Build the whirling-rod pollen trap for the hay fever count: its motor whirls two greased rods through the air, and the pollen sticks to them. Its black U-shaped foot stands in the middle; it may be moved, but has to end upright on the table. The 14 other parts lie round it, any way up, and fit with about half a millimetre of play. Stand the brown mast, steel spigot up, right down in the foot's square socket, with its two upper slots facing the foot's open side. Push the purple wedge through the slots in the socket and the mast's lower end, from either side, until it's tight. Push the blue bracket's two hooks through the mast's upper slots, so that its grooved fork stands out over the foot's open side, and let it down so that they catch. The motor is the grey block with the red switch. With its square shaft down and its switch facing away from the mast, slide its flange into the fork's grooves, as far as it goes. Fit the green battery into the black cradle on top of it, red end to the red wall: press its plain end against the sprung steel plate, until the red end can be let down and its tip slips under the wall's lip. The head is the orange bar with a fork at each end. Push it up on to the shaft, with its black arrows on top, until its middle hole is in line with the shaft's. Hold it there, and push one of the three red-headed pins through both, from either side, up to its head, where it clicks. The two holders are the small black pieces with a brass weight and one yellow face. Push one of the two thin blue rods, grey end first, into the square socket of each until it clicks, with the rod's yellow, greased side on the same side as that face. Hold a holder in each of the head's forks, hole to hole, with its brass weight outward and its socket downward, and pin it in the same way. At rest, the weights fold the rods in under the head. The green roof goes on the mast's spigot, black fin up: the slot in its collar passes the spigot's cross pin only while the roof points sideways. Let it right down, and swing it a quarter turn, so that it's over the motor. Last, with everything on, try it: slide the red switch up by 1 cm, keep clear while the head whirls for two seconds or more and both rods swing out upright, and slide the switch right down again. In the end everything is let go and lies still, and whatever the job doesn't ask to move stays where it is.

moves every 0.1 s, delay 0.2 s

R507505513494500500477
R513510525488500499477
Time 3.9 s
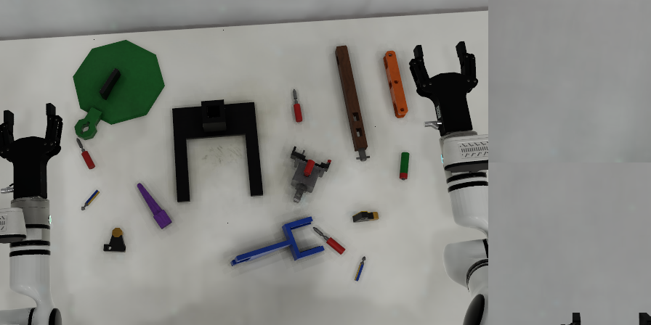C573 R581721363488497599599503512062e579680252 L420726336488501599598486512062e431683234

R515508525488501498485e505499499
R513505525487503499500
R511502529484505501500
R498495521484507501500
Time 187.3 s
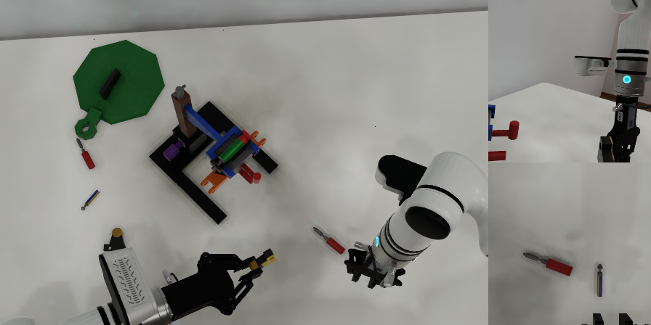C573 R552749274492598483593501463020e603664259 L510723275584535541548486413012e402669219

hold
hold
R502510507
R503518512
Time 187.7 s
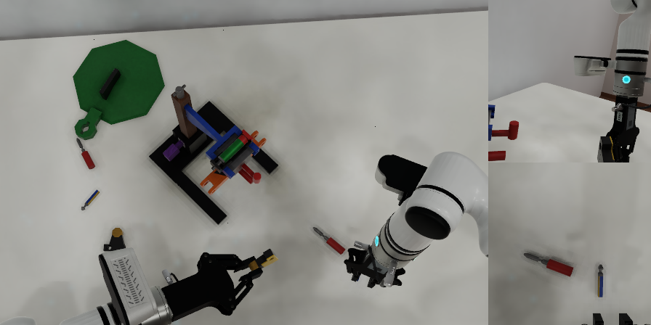C573 R552749274492598484593501463020e603664259 L510723275584535541548486413012e402669219

R502517510
R499514505
R498513502500499500500
R498512501
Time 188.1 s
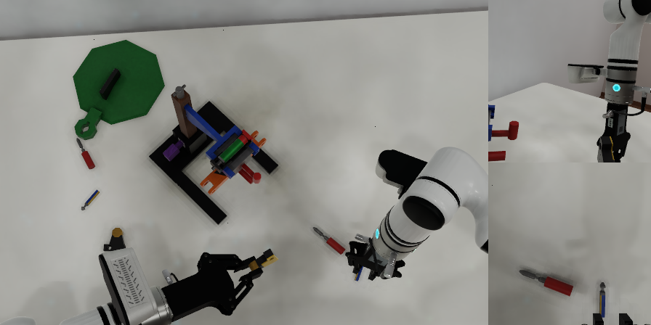C573 R554755278492598484593501463020e601665259 L510723275584535541548486413012e402669219

R498510500
R498508498
R498508497
R498508497
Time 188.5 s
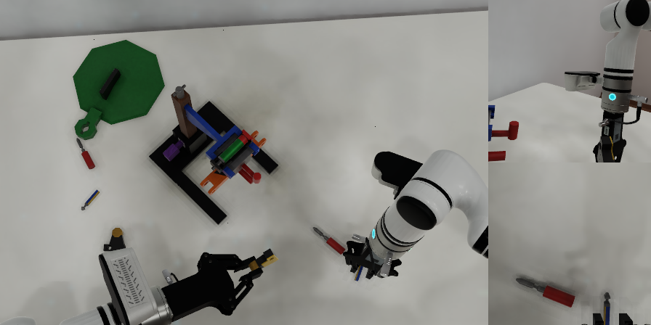C573 R553759278493598484593501464020e600666259 L510723275584535541548486413012e402669219

R499506498
R499504499500500500490
R499503499500500500490
R499502498500500500483
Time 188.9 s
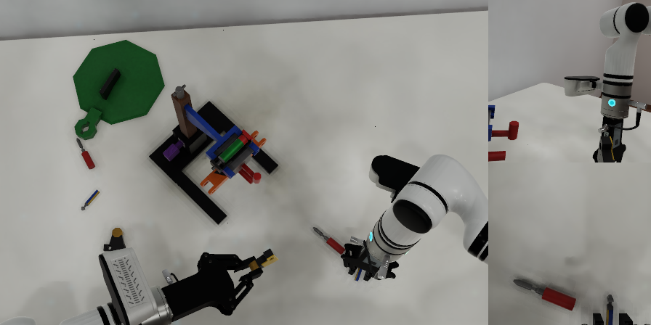C573 R553762278493598484593501464018e599667258 L510723275584535541548486413012e402669219

R499502498500500500488
R499501499
R499501499
R499501499
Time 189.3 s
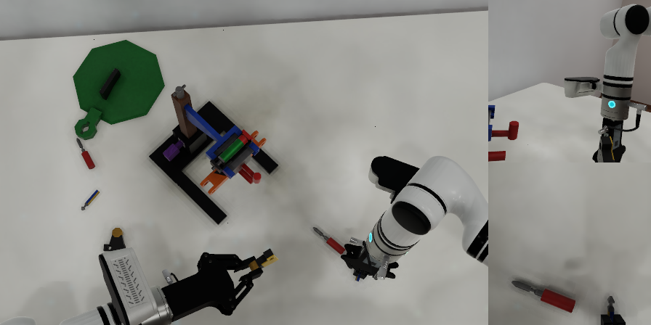C573 R553762278493599484593501464005e599667258 L510723275584535541548486413012e402669219

R499501499
R499501499
R499501499
R499501499
R499501499
R499501499
R499501499
R499501499
R499501499
R499501499
R499501499
R499501499
R499488500 L493505500505502498490
R500474500 L487509501510504496490
R501480501502477503496 L481514501512504496490
R502493500504454506496 L481513500513505495490
R500498500504448508496 L481514500512504494490
R500498502504449509496 L483512501512504494490
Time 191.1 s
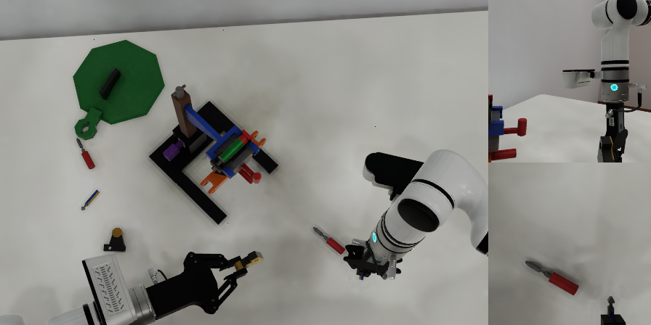C573 R553756277493599484599505488005e601664260 L503727276588525541543497410012e406673219

R501499502504449508496e504493504 L493505499507503496490
R501499501504449508496e503494503 L502498499502502497490
R499499499504449508496 L503497500
R500499500504449508496
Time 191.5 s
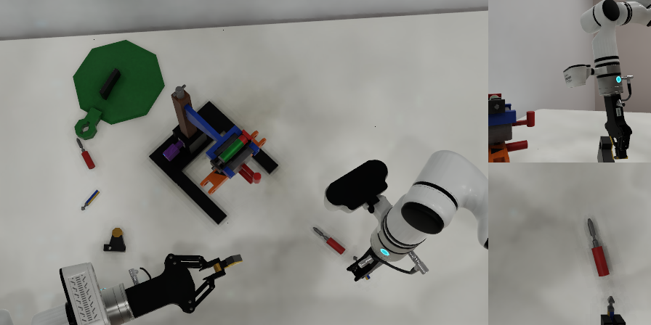C573 R554756277493599485577515562005e603660263 L497732276590515540540505408012e414678223

R500499501504448509496
R500499502504449508496
R491496502502469512496
R480493502498489516496
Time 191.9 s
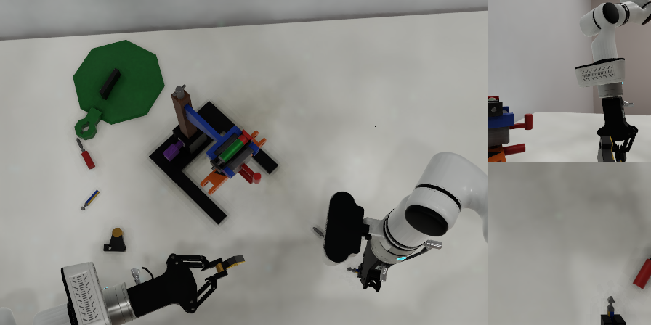C573 R554756277493599485507515599005e604656265 L498732276591514540539505408012e415679224

R474491502496497517496
R469490500495497517496
R465488501496496519496e497512492
R464489499497496519496e495515492
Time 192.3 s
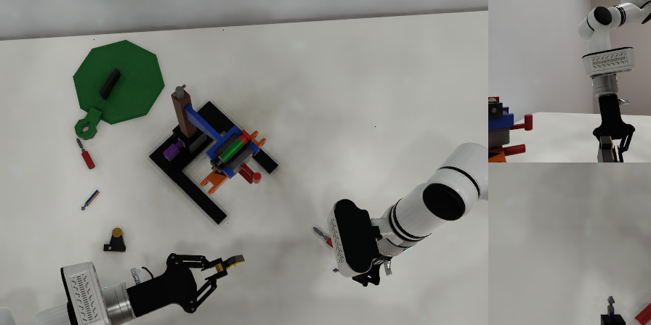C573 R545753278475595481481514597005e606655264 L498732276591514539539505408012e415679224

R465490496496496518496
R463489497496496518496
R463488499497497519496
R464488498498497519496
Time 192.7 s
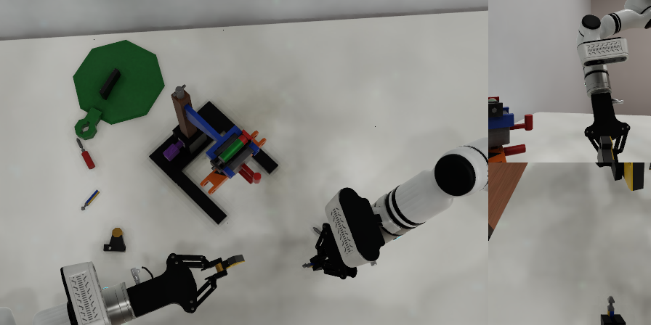C573 R531748279452584476470510595005e604660262 L498732276591514539539505408012e415679224

R478493497498499511496
R480494496498499509496
R478493498499497511496
R477492499499498511496
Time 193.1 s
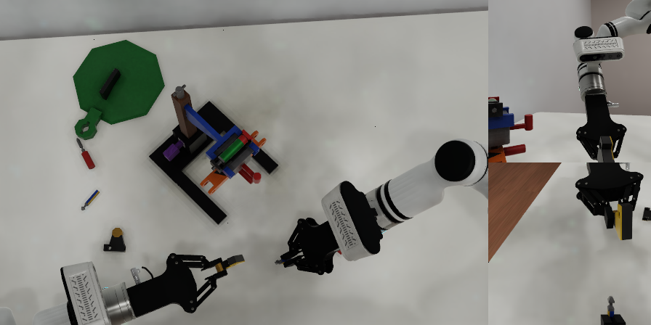C573 R520745280436572473464504593005e599665261 L498732276591514539539505408012e415679224

R484494499499499508496
R487495498499499507496
R488496498499499506496
R488495499499499506496
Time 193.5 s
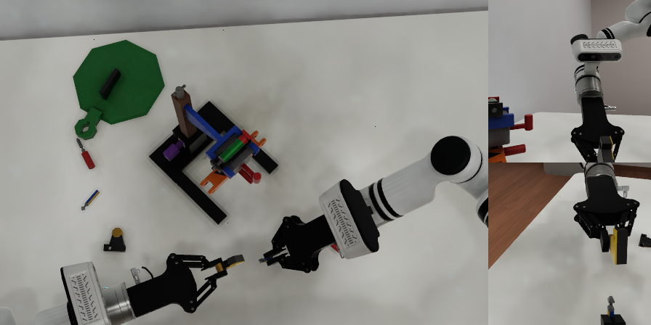C573 R513743280428563471462499592005e595668262 L498732276591514539539505408012e415679224

R489496499500499506496
R490496499500500505496
R491496498499500505496
R491496499499499505496
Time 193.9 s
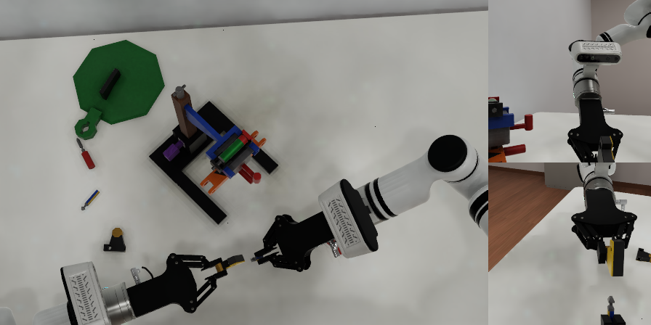C573 R510742280424558470461496592005e592669262 L498732276591514539539505408012e415679224

R493497499499499503496
R494497499
R497498499
R499498499
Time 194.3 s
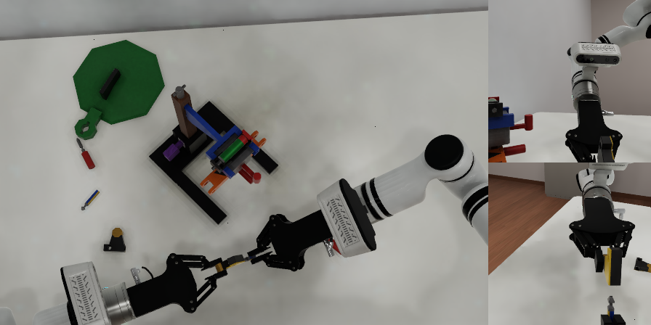C573 R507741280422554470460494592005e589670263 L498732276591514540539505408012e415679224

R499498499
R499499499
hold
hold
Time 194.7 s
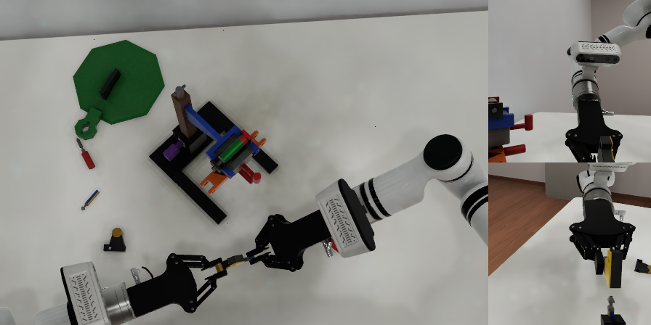C573 R506740280421554469460494592005e589670263 L498732276591514540539505408012e415679224

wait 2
R498498500
R498496500
R498496500501501500496
R498497501
R499497500
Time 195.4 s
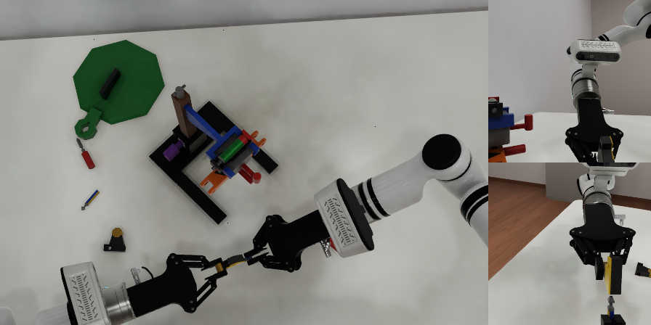C573 R505739280421553469460494592005e589670262 L498732276591514540539505408012e415679224

R500497500
R500497500
R499497500
R499496499
